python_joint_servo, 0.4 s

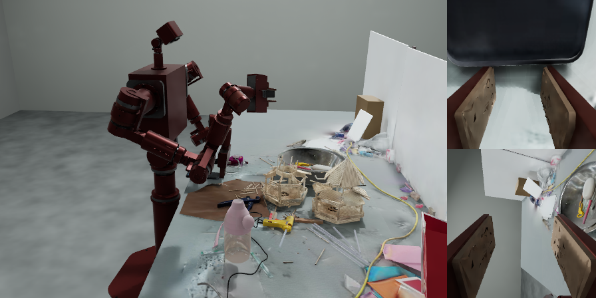R joints 157 -92 -78 -90 55 101 53, 506 -117 496, 49 84 -23, 5 -29 -96, 37. L joints 60 94 -30 -100 -33 118 106, 250 164 15, -10 -1 -100, -4 100 0, 28. Base. Head 1 55. Camera 624 -1763 868, -18 92 -34, 98 19 0
right.servo_j([2.734, -1.606, -1.368, -1.577, 0.952, 1.756, 0.924])
right.gripper.move(0.037)
left.servo_j([1.045, 1.633, -0.526, -1.745, -0.576, 2.057, 1.846])
left.gripper.move(0.028)
base.move(0.000, 0.000, 0.000)
head.move(0.016, 0.961)

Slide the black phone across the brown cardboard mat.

left.servo_j([1.083, 1.639, -0.522, -1.780, -0.580, 2.085, 1.819])
head.move(0.016, 0.960)
